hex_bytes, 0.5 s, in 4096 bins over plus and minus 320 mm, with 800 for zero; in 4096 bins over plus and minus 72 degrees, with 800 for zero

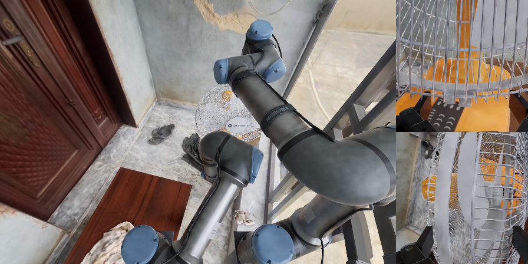R 199 553 736, 0 95 33, 4 32 -94, 87. L 203 965 681, -2 35 93, 100 -1 3, 88. Camera 1153, 0 77 63, 100 0 0

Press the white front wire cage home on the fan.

7FF7B781F7D17FC803010804802802800800800000
